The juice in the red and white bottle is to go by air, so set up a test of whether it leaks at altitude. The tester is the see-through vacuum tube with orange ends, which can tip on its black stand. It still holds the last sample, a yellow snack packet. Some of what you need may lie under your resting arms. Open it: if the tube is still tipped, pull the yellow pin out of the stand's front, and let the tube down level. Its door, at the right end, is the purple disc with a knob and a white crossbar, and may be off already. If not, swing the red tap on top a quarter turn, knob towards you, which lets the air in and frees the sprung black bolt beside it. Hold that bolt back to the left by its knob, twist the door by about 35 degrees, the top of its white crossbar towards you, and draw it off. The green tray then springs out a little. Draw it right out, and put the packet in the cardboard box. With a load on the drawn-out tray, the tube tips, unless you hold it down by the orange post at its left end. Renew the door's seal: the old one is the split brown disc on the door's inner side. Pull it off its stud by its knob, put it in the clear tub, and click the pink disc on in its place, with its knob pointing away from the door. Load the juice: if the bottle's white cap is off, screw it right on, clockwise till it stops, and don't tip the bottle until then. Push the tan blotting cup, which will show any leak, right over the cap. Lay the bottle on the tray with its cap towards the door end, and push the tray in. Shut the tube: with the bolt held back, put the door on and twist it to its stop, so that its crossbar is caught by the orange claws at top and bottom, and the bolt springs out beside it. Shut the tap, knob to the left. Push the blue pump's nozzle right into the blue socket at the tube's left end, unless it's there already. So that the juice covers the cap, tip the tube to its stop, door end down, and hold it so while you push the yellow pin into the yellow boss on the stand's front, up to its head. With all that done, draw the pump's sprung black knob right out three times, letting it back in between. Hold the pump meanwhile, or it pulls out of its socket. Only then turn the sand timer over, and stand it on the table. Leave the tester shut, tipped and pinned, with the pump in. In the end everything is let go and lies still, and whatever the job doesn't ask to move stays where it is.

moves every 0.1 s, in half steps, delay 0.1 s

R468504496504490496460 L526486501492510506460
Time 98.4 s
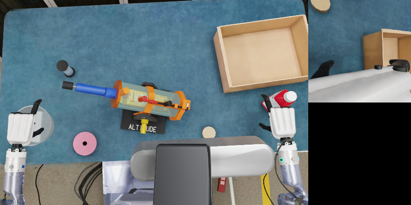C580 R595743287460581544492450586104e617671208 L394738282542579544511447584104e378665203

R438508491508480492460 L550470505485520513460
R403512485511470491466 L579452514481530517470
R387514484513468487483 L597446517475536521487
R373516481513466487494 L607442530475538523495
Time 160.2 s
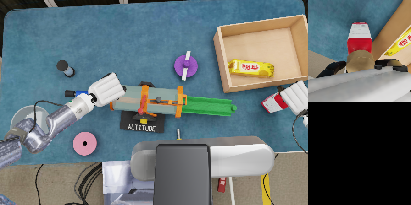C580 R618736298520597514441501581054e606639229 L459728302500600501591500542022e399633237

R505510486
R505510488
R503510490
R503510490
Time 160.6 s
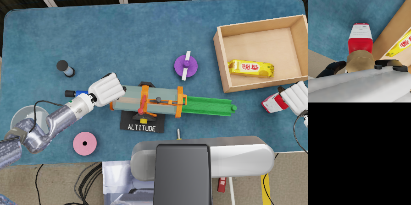C580 R619735298520597513441502581054e606639228 L459728302500600501591500542022e399633237

R503510490
R503510490
R503510490
R503510490
R503508490
R503508490
R503510490
R502510492
R502510492
R504512492
R504514492
R506516492
R507518490
R507518488
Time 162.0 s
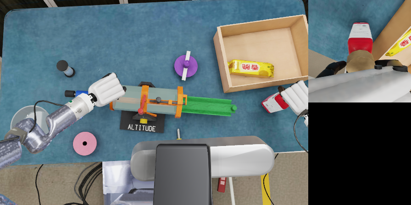C580 R619736299520597514441501580054e606639229 L459728302500600501591500542022e399633237

R505518486
R505516486
R505516486
R505516486
R505516486
R505516486
R505516486
R505516486
R505516486
R505516486
R505516486
R505516486
R503512490
R502508494498502500490
R502504498
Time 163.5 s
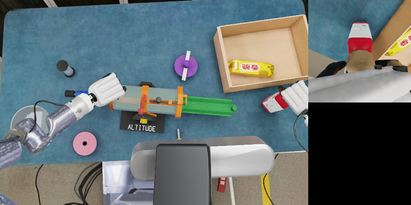C580 R619736299520597514440501580054e606639229 L459728302500600501591500542022e399633237

R500500500500500500490
R500500500500500500530
R502500500500500500530
R502500500500500500516
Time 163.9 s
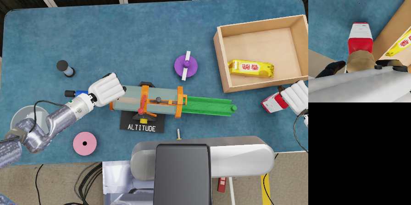C580 R619736298521597513441502580071e606639229 L459728302500600501591500542022e399633237

R500496504502500500505
R498496504
R500496504
R500494504
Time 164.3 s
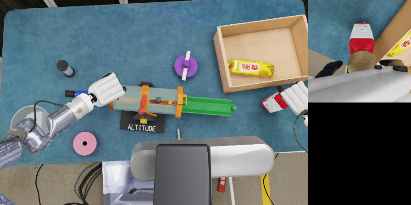C580 R619736298521597513441502580072e606639229 L459728302500600501591500542022e399633237

R498478504
R496460504
R494442504502500500510
R492434504502498500510
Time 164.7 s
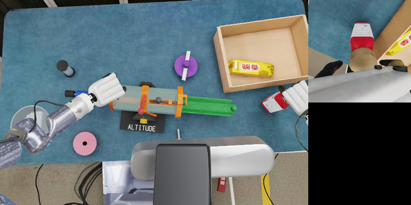C580 R619731297520597512441502581075e605635227 L459728302500600501591500542022e399633237

R486450499509498490507
R480472493513500483500
R473494489513502485500
R477498489515502483500
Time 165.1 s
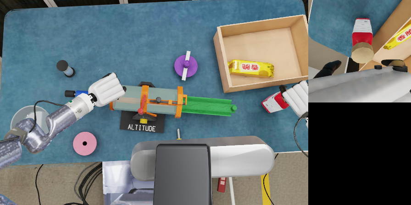C580 R616725296532593519440505580079e603630224 L459728302500600501591500542022e399633237

R475504489515502485500
R473510489515502487500
R475514489517502485500
R476516491517504483500
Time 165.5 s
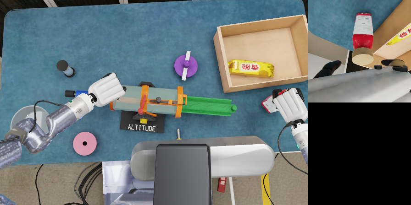C580 R612728292546584528441506580079e606635224 L459728302500600501591500542022e399633237

R478520491517506483500
R480522491517506483500
R484530491517508481500
R486536493519508477500
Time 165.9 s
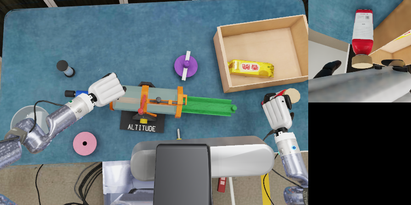C580 R608733290560572535444507582079e610652227 L459728302500600501591500542022e399633237

R488548495519512473500
R492556500520516469500
R496560508520518467500
R499562512520520467500
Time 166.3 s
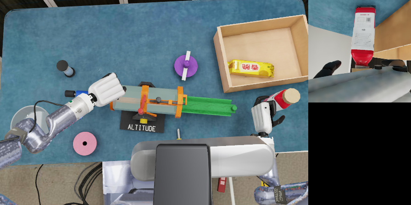C580 R606743290576553538451509587079e609676228 L459728302500600501591500542022e399633237

R501552514518518469500
R503542512516514471500
R505528510513510477500
R506520506511508483500
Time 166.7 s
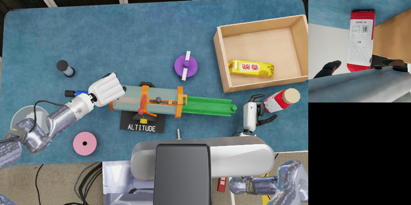C580 R605754293588531535461508592079e598699228 L459728302500600501591500542022e399633237

R506506504507504490500
R506498500
R508494500
R508494500
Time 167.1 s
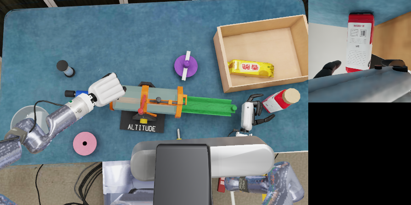C580 R605756293590525534463508592079e594705227 L459728302500600501591500542022e399633237

R508494498
R508494498
R506494498
R506494500
R506494500
R506494500
R506494500
R506494500
R506494500
R504496500
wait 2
R524504509500504500500
R545510518502508500500
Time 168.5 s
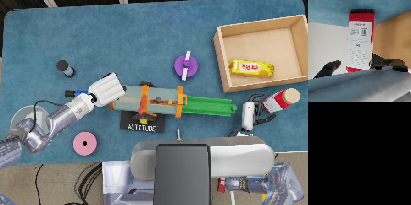C580 R606756294591525534463507593079e594705226 L459728302500600501591500542022e399633237

R551512519500506498500
R543512516
R526508507500500500460
R510502501500500500460
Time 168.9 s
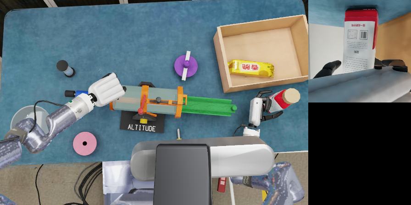C580 R615758297592525531466507594063e594705226 L459728302500600501591500542022e399633237

R500502500500500500481
R498504500498500500482
R498504498498500500482
R500502498500500500482
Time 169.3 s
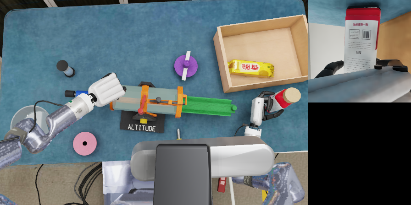C580 R615758297592524531466507594062e594705226 L459728302500600501591500542022e399633237

hold
hold
hold
hold
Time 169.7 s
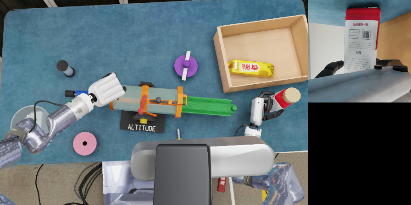C580 R615758297592524531466507594062e595704226 L459728302500600501591500542022e399633237

R500486500
R500468500
R500446502498502504490
R500430506500504508490
R495428512497508518490
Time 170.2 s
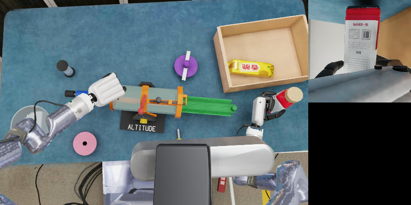C580 R615751297591529529467509594062e600696229 L459728302500600501591500542022e399633237

R489434513493512524490
R481434517488516531490
R475436517486518537490
R469438518486518537490
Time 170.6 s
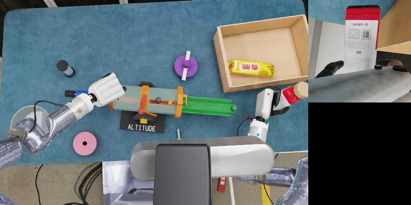C580 R612739299585551514477512597062e605679234 L459728302500600501591500542022e399633237

R465444516486518537490
R461450514490518538490
R461454512492518536490
R458462508492516536490
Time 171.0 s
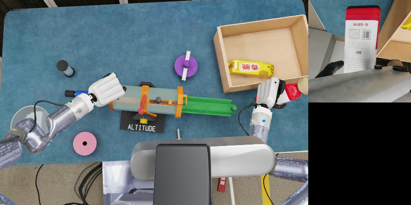C580 R607732300571570498486516598062e606663237 L459728302500600501591500542022e399633237

R454462508492516536490
R444466503494518538490
R436468501496520542490
R418478494496522548490
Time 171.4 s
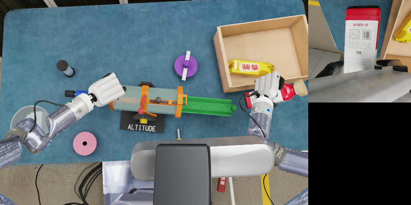C580 R597727299547587484495520598062e604651238 L459728302500600501591500542022e399633237

R406484491497524552490
R391502486499520552490
R387514482501518550490
R395528482500514540490
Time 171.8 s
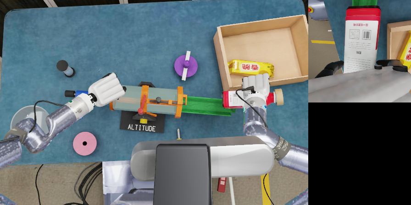C580 R577727296508597477504522597062e602647240 L459728302500600501591500542022e399633237

R407534487500510532490
R426534494501504520490
R442532499501500512490
R460526504
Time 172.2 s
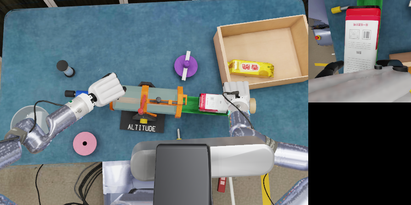C580 R559734293486596477506524597062e599654245 L459728302500600501591500542022e399633237

R470520506
R484506507
R494498504
R502496504
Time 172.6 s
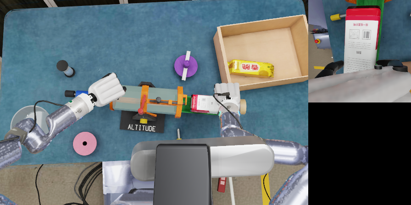C580 R554738293484596477506524597062e595659249 L459728302500600501591500542022e399633237

R500496506
R500496506
R500496504
R500496504
R500496504
R500496504
R500496504
R500496504
R500496504
hold
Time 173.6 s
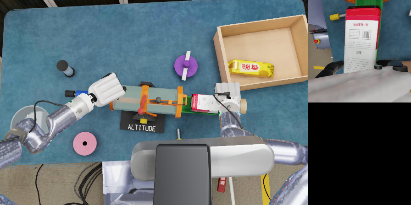C580 R554738293484596477506524597062e594659250 L459728302500600501591500542022e399633237

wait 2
R482506505500500498490
R468512506500500494490
R460520504500500500490
R466522502500500504490
R470520502500500508490
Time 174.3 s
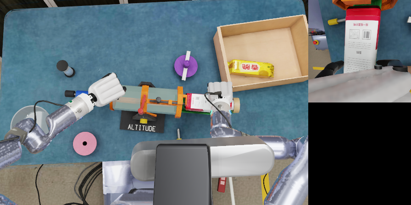C580 R547741295485596478506524597062e589662254 L459728302500600501591500542022e399633237

R470518502501500510490
R476518503501500510490
R484518499500500508490
R492512500
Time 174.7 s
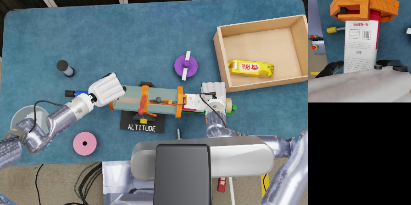C580 R542743295479595478504523597062e588665254 L459728302500600501591500542022e399633237

R498506498
R504504498
R504504498
R504504498
R504504498
R504504498
R504504498
R504504498
R504502498
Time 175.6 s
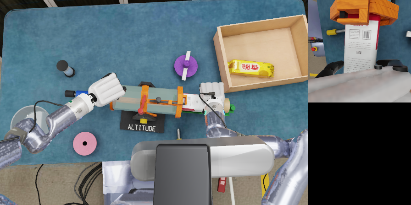C580 R541744295477595478504523597062e588666254 L459728302500600501591500542022e399633237

hold
hold
hold
R500500498500500500528
R500500500500500500528
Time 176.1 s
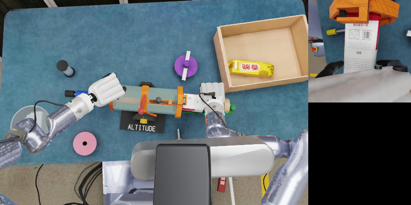C580 R542744295478595478504523597064e588666254 L459728302500600501591500542022e399633237

R500500500500500500517
R498500498500500500505
R496500498
R494500498
